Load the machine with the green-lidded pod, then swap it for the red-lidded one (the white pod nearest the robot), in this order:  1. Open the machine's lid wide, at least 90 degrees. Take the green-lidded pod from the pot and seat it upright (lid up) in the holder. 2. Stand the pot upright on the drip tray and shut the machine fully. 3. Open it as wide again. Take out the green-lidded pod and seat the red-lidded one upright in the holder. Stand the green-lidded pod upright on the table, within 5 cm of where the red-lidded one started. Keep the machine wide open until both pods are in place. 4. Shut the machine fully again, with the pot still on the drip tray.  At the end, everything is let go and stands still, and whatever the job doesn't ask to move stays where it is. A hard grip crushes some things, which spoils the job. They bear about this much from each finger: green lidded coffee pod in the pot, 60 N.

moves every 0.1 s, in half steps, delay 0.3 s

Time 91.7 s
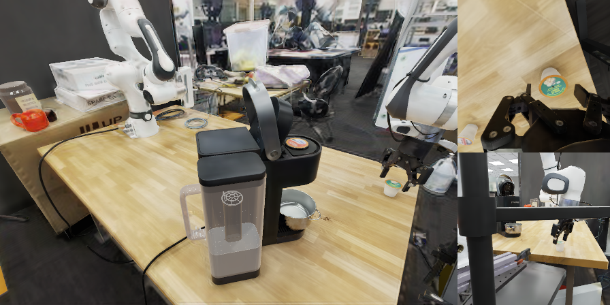C530 R635622401480598494531500405078e640462341

R425360467498506501460
R393344451499508503460
R380340437497508504460
R382342432497508504468
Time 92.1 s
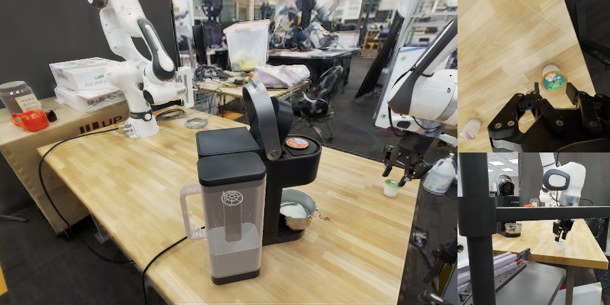C530 R633616402481598494532500405048e641459337

R388346431497510504478
R396350434498512501488
R398354438498512501500
R398356440500510500500
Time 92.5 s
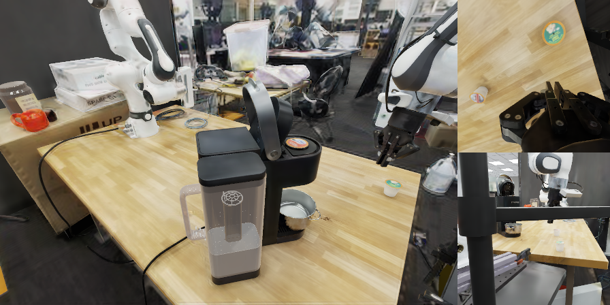C530 R615595397480598494530500405007e645450319

R397358442500510500500
R398360444499510498500
R397360451499510498500
R397360456498512496500
